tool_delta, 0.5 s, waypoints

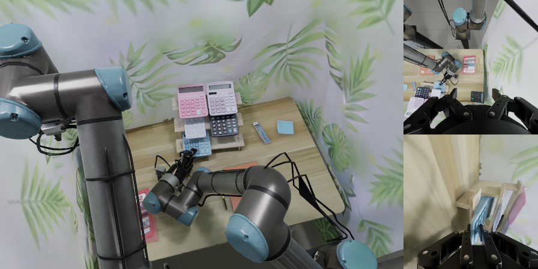R -38 1145 592, 48 29 83, -4 -93 36, 22. L -321 663 400, 0 100 0, -97 0 -24, 87. Camera 1201, 0 86 51, 100 0 0

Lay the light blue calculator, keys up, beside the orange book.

R484533480500500500478 L500500500500500500501
